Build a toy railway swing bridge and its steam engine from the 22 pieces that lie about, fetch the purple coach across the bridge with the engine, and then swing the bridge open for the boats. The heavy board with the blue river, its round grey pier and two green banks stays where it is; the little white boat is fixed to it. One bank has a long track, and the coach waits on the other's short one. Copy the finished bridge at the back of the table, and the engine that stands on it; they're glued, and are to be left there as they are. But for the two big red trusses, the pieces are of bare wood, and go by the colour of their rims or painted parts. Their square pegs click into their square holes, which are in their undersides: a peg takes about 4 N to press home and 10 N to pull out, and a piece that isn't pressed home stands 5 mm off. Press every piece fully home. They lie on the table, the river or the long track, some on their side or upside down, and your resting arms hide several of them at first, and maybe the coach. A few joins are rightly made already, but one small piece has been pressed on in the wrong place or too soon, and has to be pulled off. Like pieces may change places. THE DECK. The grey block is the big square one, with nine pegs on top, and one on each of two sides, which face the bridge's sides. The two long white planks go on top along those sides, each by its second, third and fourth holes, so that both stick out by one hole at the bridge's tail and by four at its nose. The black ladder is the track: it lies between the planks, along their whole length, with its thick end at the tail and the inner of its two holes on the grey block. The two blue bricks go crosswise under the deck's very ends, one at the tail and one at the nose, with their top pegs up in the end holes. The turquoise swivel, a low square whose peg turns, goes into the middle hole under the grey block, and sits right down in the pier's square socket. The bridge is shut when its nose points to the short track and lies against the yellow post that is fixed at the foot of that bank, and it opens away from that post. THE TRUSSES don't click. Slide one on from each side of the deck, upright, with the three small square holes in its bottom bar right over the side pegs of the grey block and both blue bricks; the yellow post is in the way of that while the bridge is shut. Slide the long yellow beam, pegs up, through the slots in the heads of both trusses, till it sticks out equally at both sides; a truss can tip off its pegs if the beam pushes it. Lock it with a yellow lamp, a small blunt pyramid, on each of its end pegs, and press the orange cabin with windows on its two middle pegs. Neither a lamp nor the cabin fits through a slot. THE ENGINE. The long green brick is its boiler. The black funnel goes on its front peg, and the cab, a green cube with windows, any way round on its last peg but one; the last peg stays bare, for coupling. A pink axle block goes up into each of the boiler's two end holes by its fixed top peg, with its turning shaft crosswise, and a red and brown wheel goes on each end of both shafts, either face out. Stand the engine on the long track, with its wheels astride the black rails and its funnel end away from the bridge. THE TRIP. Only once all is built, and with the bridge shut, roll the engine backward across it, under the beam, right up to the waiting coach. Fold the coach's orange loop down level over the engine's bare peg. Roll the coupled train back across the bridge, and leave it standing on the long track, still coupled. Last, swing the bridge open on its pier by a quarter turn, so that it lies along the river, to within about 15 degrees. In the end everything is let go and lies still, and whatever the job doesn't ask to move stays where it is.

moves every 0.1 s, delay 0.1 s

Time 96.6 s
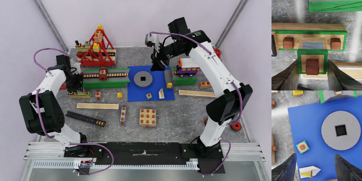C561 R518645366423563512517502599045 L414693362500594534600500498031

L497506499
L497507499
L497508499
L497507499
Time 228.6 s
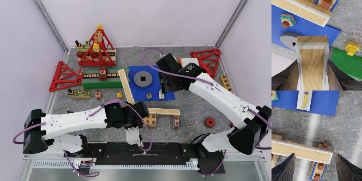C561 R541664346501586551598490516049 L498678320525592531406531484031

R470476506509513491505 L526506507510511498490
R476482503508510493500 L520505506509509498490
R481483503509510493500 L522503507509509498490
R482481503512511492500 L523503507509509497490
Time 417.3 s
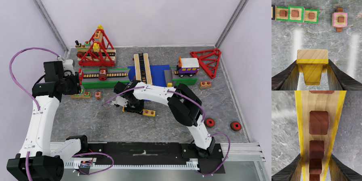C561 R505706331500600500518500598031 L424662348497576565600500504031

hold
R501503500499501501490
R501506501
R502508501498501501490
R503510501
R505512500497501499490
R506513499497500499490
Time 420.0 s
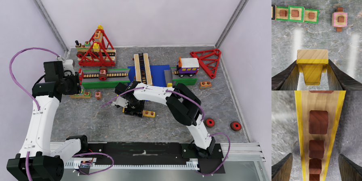C561 R505710330499600498519502598055 L424662348497576564600500504031

R499498501
R499498501
R499498501
R499484501
R499471501
R509462502502505503500 L511503497498506503490
R521458503503510504500 L522507494497513506490
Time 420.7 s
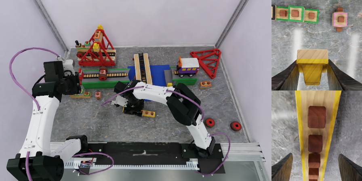C561 R505707331499600498519502598055 L424662348497576564600500504031

R524463502503511504500 L522507494497514506490
R531465502505516506500 L526510491495517509490
R536472502506519507500 L525514488494518511490
R530482499505516506500 L519513489495514510490
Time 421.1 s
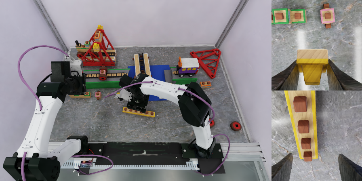C561 R512698333496600500528501596055 L432663348504577563599504489031

R529480505507518508500 L522516487494516511490
R527479509509520510500 L522518486493517512490
R522484506508517508500 L516518488494513511490
R527481508509519509500 L520520486493516512490
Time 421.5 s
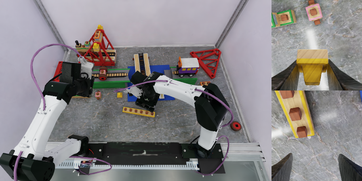C561 R523694333492600504543500590055 L441664346510579560595511471031

R527480509510520509500 L519521486494517513490
R523485506508517507500 L514519487494514512490
R527482508509519508500 L519521486494516512490
R529482510511520508500 L518522485494517513490
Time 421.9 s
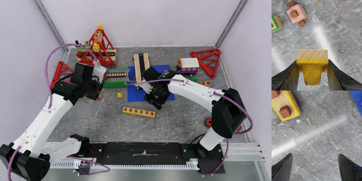C561 R531689335487598511557499582055 L449666344514582556588516454031

R526487506509517506500 L514520487495514512490
R530483509510519506500 L518521486495516513490
R531482510511520507500 L517521486496517514490
R526488507509517505500 L512518488496514512490
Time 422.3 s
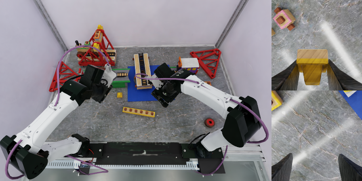C561 R540684336483597519570498571055 L457669341517584551578521440031

R531485508510519505500 L516518487496517512490
R531484510511520506500 L517518487497518513490
R526488507510517504500 L514515489498515512490
R531486509511519505500 L519515488498517512490
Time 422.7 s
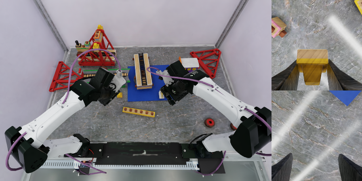C561 R549680338483595528581497558055 L464673339518587546564525427031

R532484510512519505500 L518513490499518512490
R527488508510516504500 L514510493500515510490
R531486509511519505500 L519508492500518510490
R532485509511519505500 L522506493501519510490
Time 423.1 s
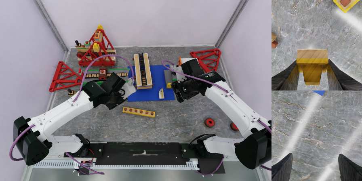C561 R559676340485591538590497544055 L471677335518590539548527416031

R526489508510516504500 L518504495502516509490
R530486510511518504500 L521506493501518510490
R530485510512518504500 L521507493501519510490
R525488509510516504500 L518504496502516509490
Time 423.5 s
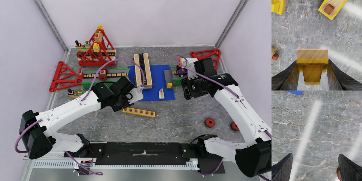C561 R569672341489588546596497528055 L478679333519592535531529409031

R530486510512518504500 L520506493502518509490
R531484510513518504500 L521507492502520510490
R525487510512515504500 L517505494502517508490
R530484511513517504500 L521507493502519509490
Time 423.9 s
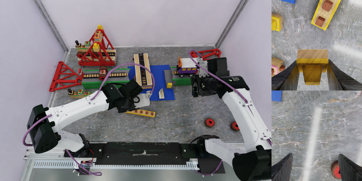C561 R579668343496585553599497511055 L486681331519593532513530405031

R531483512514517503500 L521507493501520510490
R525485512512514503500 L519505494502517508490
R516488511511510502500 L522507491501520509490
R503491510509504501500 L521508490501522510490
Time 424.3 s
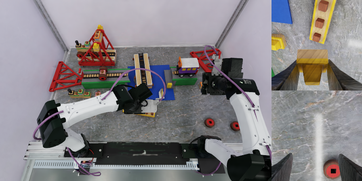C561 R589665344504581558600499495055 L494683330518594528494530405031

R499492510508502501500 L528509489501526511490
R499493509507502501500 L530511487501528512490
R499493508507502501500 L528511486501528513490
R498493508507502501500 L526511486501528513490
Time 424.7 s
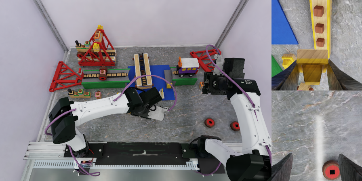C561 R590664344505580559600499493055 L504686327518595525471530409031

R499494507506502501500 L526510486501529513490
R499496505505501501500 L525511486501529513490
R499500503 L525511485501530514490
R499502501 L525511485501530514490
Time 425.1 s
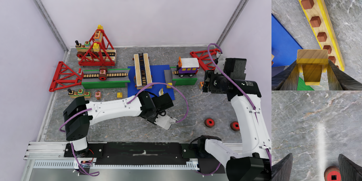C561 R590662346505577564600500491055 L515688325516596522446527421031

L525511484501530514490
L524512484501530514490
L523512483501530514490
L522512483501530515490
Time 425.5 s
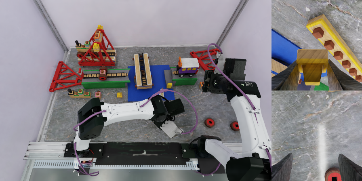C561 R590662346505576565600501491055 L526691322514597520425523439031

L522512483501530515490
L522513484501531515490
L521513484501531515490
L520513484501531516490
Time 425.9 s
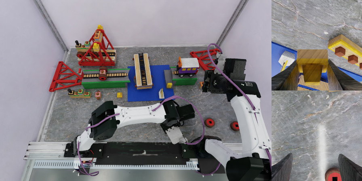C561 R589662346505576565600501491055 L538694319511598519409518461031

L518513483501530516490
L515513483501528515490
L507512484501523515490
L498514487501517513490
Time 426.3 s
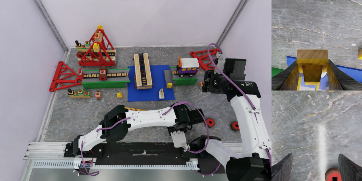C561 R589662346505576565600501491055 L548697316509598518402512486031

L493515490501512511490
L489516492501508510490
L489517493501506509490
L489520493501505509490
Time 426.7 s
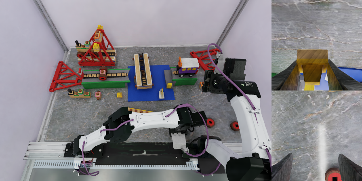C561 R589662346505576565600501491055 L551699315508598517400508496031

L490521492501505509490
L490521492501505508490
L490520492501505508490
L490517493501504507490
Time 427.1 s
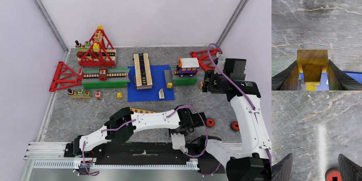C561 R589662346505576565600501491055 L551702315506598517400506498031

L489515493501503507490
L488514493501503507490
L487513493501503508490
L487513493501503508490
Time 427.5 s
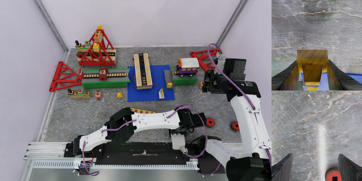C561 R589663346505576565600501491055 L551703315506598517400507499031

L488512493501503508490
L488511493500502507490
L491508495500502505490
L492504499500501504490
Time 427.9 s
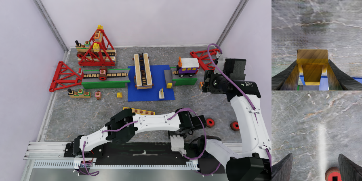C561 R589663346505576564600501491055 L550705313504599517400503501031

L495500501
L498497502
L499498502
L500497501
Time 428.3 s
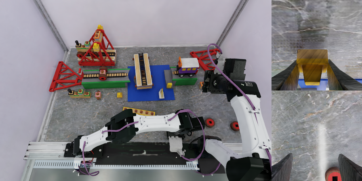C561 R589663346505576564600501491055 L548706313501599517400500502031

L501497501
L502498501
L502498501
L502497501
L502498500
L502498500
L502498500
L502498500
L502498500
L502498500
L502498500
L502498500
L502501502
L501504504499500499490
L501506505
L501508505
L500510506498500500490
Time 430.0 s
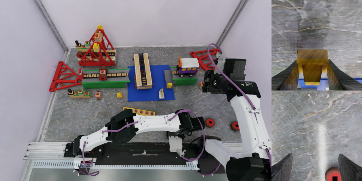C561 R589663346505576564600501491055 L548706313501599517400500503031

L499512506
L498514505
L498514503
L498514501
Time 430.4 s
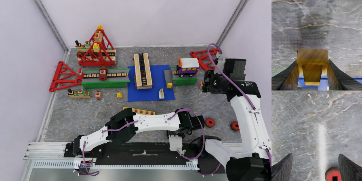C561 R589663346505576564600501491055 L549706314502599517400501503031

L497514501
L496514501
L496514501
L496514501
L496513500
L496510500
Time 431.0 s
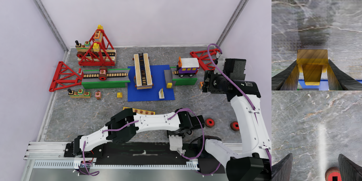C561 R589663346505576564600501491055 L549708314502599517400501503031

L498505499
hold
hold
hold
L500499500500500500508
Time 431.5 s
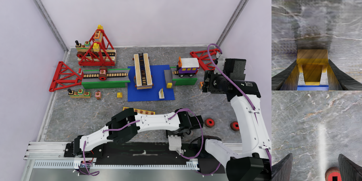C561 R589663346505576564600501491055 L548710314500599516400500503031

L501499500
L501499500500500500517
L501499500500500500516
L501499501501500499513
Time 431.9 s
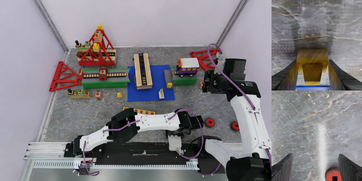C561 R589663346505576564600501491055 L548710314500599515400500503040

L501499501
L501499502
L501497501
R504496505497507503500 L501483498
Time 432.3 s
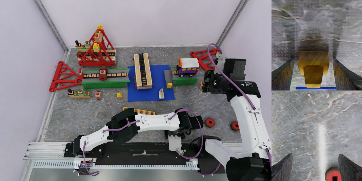C561 R589663346505576564600501491055 L549710314501599515400500503046

R507493510495513506500 L501469495
R510491514493519508500 L495459504501495498500
R513488516494523509500 L490452513501489496500
R512489510496521507500 L486459515500488497500
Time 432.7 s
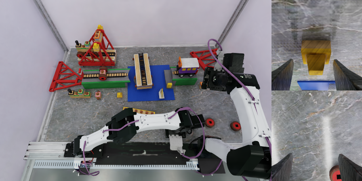C561 R589663350505581558599505485055 L549707314501599515400501502046

R514491509496523507500 L480456524500482494500
R515493509495525507500 L479453530501477490500
R513492507497521505500 L484458522501481491500
R515494509496523505500 L480461522501479491500
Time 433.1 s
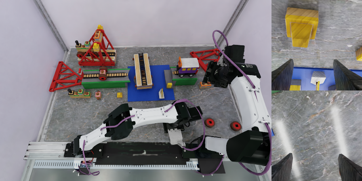C561 R592662354509585552594510468055 L544700322501599515401503487046

R515495508496524505500 L478467521500477491500
R518494513495528505500 L471469524500474491500
R519496515494530505500 L468466528500471489500
R519498513494531505500 L469463529500470487500
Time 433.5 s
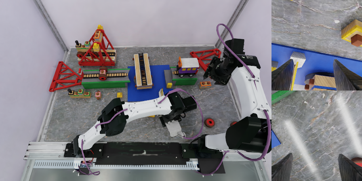C561 R594662358513588545586512451055 L536695329501599516406506467046

R519499512494532504500 L471463526501470486500
R520500511494533503500 L472466522501471485500
R520501511494533503500 L472469520501471486500
R521504511494533502500 L471471519501471486500
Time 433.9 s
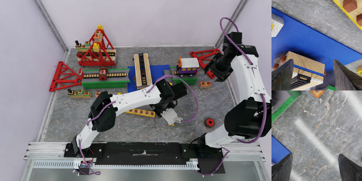C561 R598664364518592535571512430055 L526688338504598518419514443046

R521506510494533501500 L472470519501471485500
R521509510495533500500 L470472517501471485500
R521511510495533499500 L470472516501471485500
R522519510495534497500 L471472514501471485500
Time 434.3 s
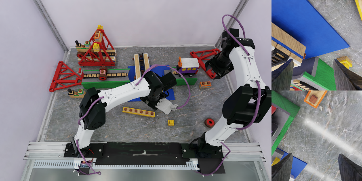C561 R601668370523594524550509414055 L515683345507598520439520423046

R523526511495534496500 L471474513502471485500
R521534508496530496500 L474477511502473485500
R520537506497525495500 L476479508502475486500
R519535505499521495500 L482480507502478487500
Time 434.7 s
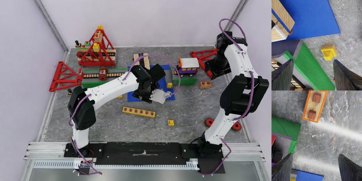C561 R604678374527596511527503404055 L504679350510597523463525410046

R518539505499518495500 L483481506502479487500
R518543505499517495500 L483482506502479487500
R517544505499515495500 L482483505502480488500
R516530503500512495500 L479481506503477487500
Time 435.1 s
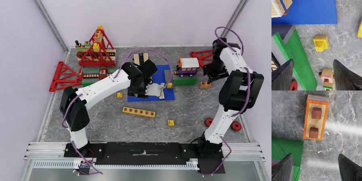C561 R606690376529596505514501401055 L497677352511596525483527405046

R515515501501509495500 L476480506503475486500
R514502500501507495500 L472481505503473485500
R513498498500506495500 L471480505504472484500
R512498495499506495500 L473481503504472483500
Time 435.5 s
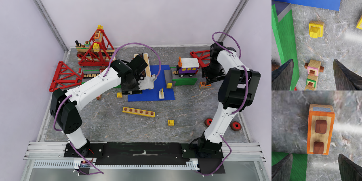C561 R606697377530595504510502401055 L487674353512595528507528404046

R512498495499505495500 L475483503504472483500
R510499495499504496500 L476484502504471483500
R507499495499503497500 L477485502504471484500
R503499496 L477486501505472484500
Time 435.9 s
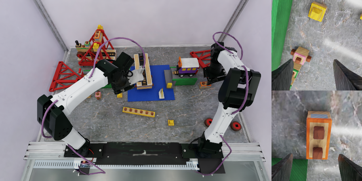C561 R609696377533594503506501400055 L476671353514593533535527410046

R500499497 L478487501505472483500
R499500497 L478488500505472483500
R498500497 L479488500506472483500
R498500498 L481488500506472483500
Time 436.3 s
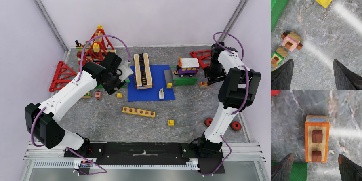C561 R610696376535594503505501400055 L466670352513591538560523423046

R498499499 L481489500506472483500
R499498500 L481490500507472483500
R499498500 L482491500507472483500
L490491501507480487500
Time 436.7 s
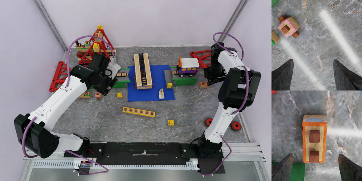C561 R610697376535594502505500400055 L457669350512589544580517443046

R499498501 L493490503507482487500
R499498501 L495492504507483488500
L492494503506483488500
L495492503506486490500
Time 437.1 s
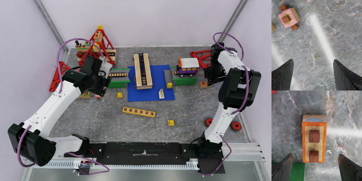C561 R610697376535594502505500400055 L453669348511587548590511458046

L497491505507488491500
L499491505507489491500
L496493504506489491500
L495493504506488491500
